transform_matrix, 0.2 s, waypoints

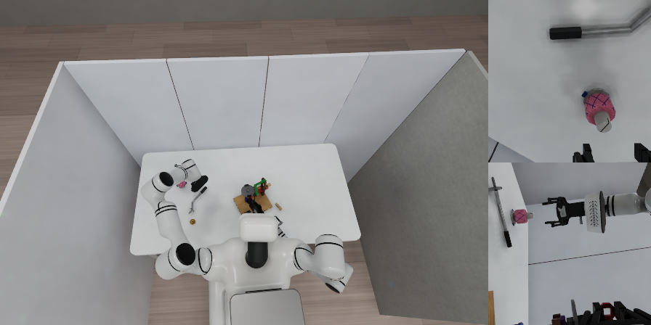R 304 -13 190, 81 58 5, 1 -11 99, 19. L 482 357 123, 34 37 -86, -73 68 0, 56. Camera -120 43 1356, 48 -3 -88, -4 -100 1
right matrix: -0.582 0.011 0.813 0.304 0.808 -0.107 0.580 -0.013 0.094 0.994 0.053 0.190; gripper: 0.019
left matrix: -0.591 -0.730 0.342 0.482 -0.631 0.683 0.369 0.357 -0.503 0.003 -0.865 0.123; gripper: 0.056

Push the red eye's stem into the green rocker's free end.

right matrix: -0.579 0.005 0.815 0.308 0.810 -0.111 0.576 -0.013 0.093 0.994 0.060 0.192; gripper: 0.000
left matrix: -0.588 -0.735 0.338 0.482 -0.642 0.678 0.357 0.356 -0.492 -0.007 -0.870 0.122
